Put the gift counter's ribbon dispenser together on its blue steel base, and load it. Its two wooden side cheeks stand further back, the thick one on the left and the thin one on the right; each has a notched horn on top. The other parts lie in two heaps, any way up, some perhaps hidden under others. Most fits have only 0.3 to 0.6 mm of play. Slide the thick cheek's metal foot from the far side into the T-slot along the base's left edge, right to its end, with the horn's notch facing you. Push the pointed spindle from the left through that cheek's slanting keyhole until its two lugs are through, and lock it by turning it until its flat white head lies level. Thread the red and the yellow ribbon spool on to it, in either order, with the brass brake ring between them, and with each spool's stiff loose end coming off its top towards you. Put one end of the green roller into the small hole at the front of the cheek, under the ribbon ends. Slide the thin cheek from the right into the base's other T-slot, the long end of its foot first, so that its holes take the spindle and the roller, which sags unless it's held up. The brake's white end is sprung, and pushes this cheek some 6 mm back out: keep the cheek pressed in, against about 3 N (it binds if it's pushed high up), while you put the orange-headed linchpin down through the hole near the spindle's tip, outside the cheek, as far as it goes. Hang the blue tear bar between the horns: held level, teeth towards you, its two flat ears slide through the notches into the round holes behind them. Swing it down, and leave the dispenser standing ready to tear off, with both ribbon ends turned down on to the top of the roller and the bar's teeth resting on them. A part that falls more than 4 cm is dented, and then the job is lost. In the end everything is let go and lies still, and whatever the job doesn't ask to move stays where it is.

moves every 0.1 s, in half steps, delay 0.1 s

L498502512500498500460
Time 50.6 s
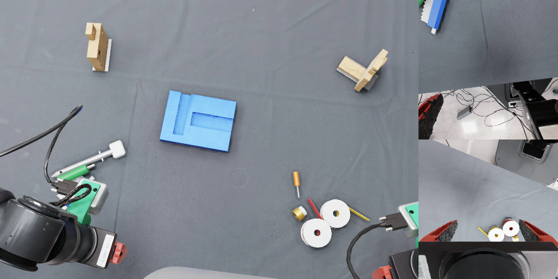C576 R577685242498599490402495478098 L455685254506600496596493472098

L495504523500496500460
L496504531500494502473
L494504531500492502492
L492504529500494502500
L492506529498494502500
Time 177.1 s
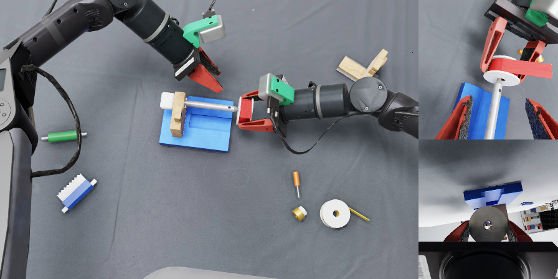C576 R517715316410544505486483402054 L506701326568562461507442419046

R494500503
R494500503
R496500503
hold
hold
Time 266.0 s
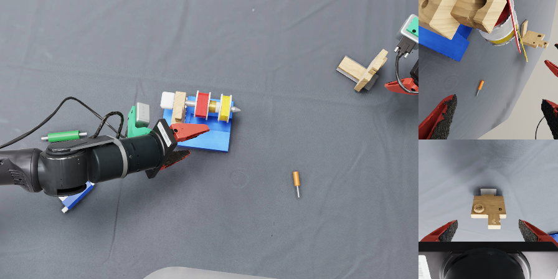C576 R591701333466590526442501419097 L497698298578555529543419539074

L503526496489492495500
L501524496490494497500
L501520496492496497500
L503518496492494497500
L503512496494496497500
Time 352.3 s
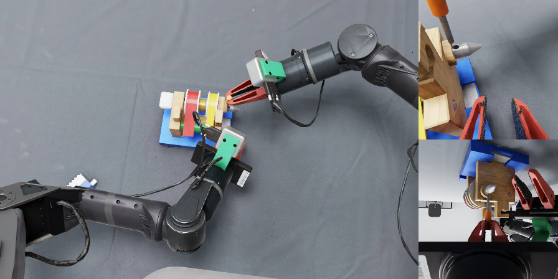C576 R510701318410537477525501403009 L515719305539555573588500453022

L485506508
L485506508
L487506508
L487506508
L487506508
R502500500 L485506508
R504502499 L485506508
R506504499 L485506508
R506504499 L485506508
R506506499 L485506508
R506506499 L485506508
R504504499 L485506508
R504504499 L485506508
R504504499 L485506508
R504502501 L485506508
L487506508
L487506508
L485506508
L485506508
L485506508
L487506508
L487506508
L485506508
L485506508
L485506508
L487506508
L485506508
L487506508
R498502498 L485506508
R498502498 L485506508
R496502499 L487506508
R496504499 L487506508
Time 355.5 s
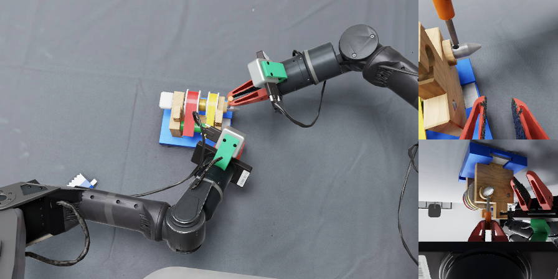C576 R511701318410537477525500403009 L515719305539555573588500453022

R496504499 L485506508
R496506499 L485506508
R496504501 L485506508
R494506501 L487506508
R494506499 L487506508
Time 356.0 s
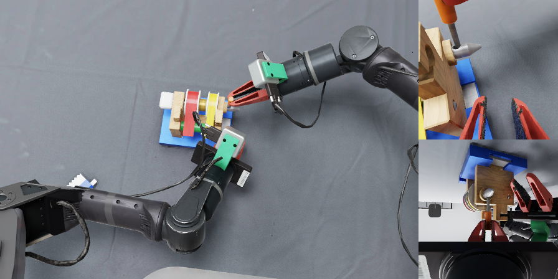C576 R511702318410537477525501403009 L515719305539555573588500453022

R494508499 L485506508
R496506499 L485506508
R496504499 L487506508
L487506508
L485506508
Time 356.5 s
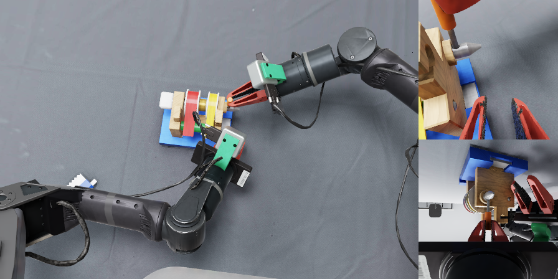C576 R511703318410537477525500403009 L515719305539555573588500453022

L485506508
L485506508
L485506508
L487506508
L487506508
L485506508
L485506508
L485506508
L485506508
R498504500 L485506508
R498510500 L485506508
R496514499 L485506508
R496516499 L487506508
R496512499 L487506508
R496506499 L487506508
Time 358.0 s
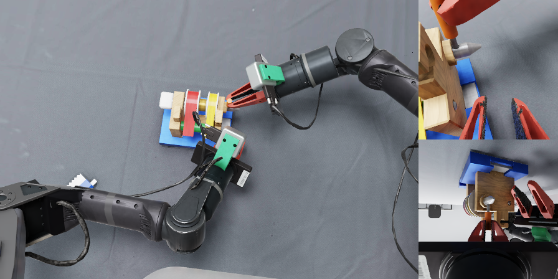C576 R511705318410538477525500403009 L515719305539555573588500453022

R496502499 L493504505
R496502499 L496504503
R496502499 L500504502500498502500
R496502499 L506504499
R498502498 L508504499
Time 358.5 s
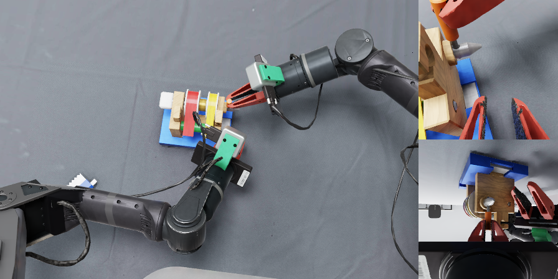C576 R511705318410538477525500403009 L515719305539555574588501453022

L510502499
L512500496500502498500
L513500494
L517498494
L519498493
L521498493
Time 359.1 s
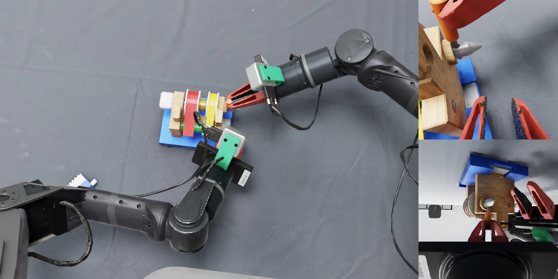C576 R511706318410538477525500403009 L515720305538556574589501454022

L521496491501504496500
L523496491501504496500
L525496489499504496500
L525494489499506496500
L525494489499506496500
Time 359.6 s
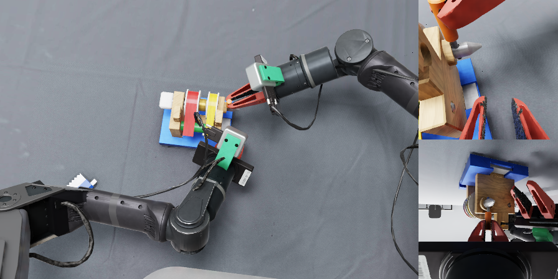C576 R511706318410538477525500403009 L515720306537555575589502454022

L525494489499506496500
R498502500 L525494489499506496500
R500504500 L525494489499504496500
R500506500 L525494489499504494500
L523494489499504494500
R498504498 L521494489499506496500
R498504498 L517494492
R498506498 L511496492
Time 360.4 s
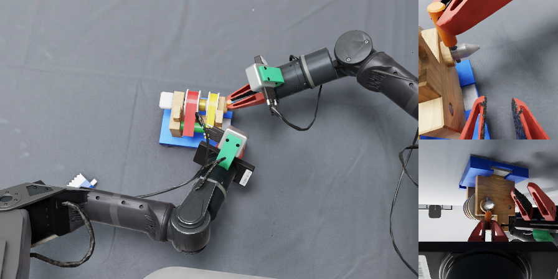C576 R511707318410538477525501403009 L516720306537555575589502454022

R498506498 L509498495
R498506498 L507498495
R498506498 L506498497
R498506498
R498506498
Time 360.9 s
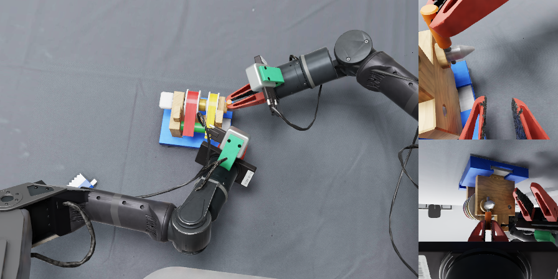C576 R511707318410537477525500403009 L517719305539555574588501453022

R498506498
R498506498
R498506498
R498506498
R498504498
R498504498
R498506498
R498506500
R498506498
R498504498502502498516 L495492493
R498506498502502498516 L490484485
R502504498500500498512 L483480480
R514496502 L481482482
R512496502 L478484483
